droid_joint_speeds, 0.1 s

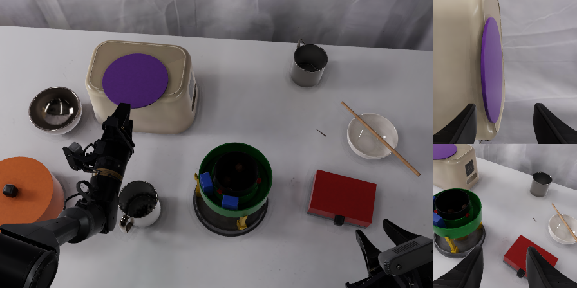R joints 15 36 -53 1 53 -4, 187 -212 335, 79 33 -52, 42 -91 7, 36. L joints -18 102 -34 -14 -57 -82, 442 223 173, 99 -6 -13, 12 -7 99, 47. Camera 5 6 981, 43 3 -90, 7 -100 0

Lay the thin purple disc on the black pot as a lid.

[0.00, 0.00, 0.00, 0.00, 0.00, 0.00, 0.63, -0.07, 0.18, -0.02, -0.10, -0.22, -0.15, 0.54]
